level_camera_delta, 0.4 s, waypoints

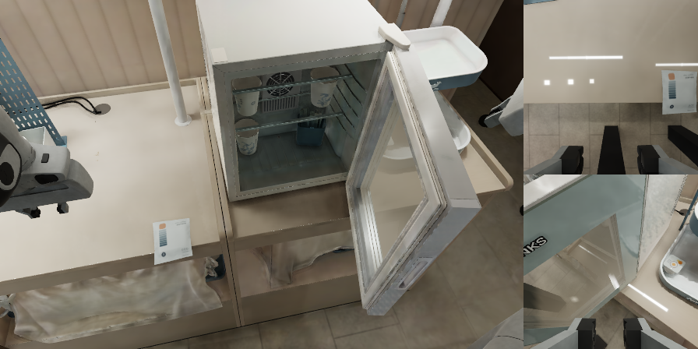R 401 409 453, -46 87 21, 64 16 75, 20. L -419 582 374, 0 100 0, 98 0 21, 39. Camera 833, 0 78 62, 100 0 0

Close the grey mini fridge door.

R497484437503499483487 L500500500500500500501
